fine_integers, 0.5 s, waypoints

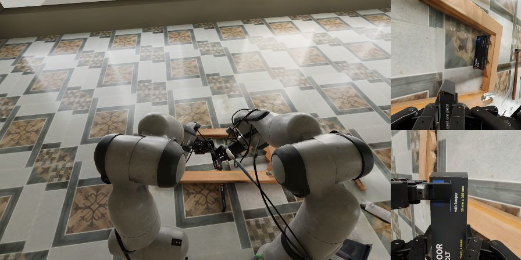R 437 -1 152, -15 70 -70, 15 -69 -71, 49. L 494 21 155, 15 -69 -71, 15 -69 71, 18. Camera -127 70 1091, 63 4 -77, 4 -100 -2
43661,-133,15204,-23397,-2458,1040,4896,49361,2054,15514,23467,2525,1015,1826

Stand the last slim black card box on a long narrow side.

43736,-271,15203,-23402,-2442,1047,8914,49312,2035,15529,23454,2517,1016,1659
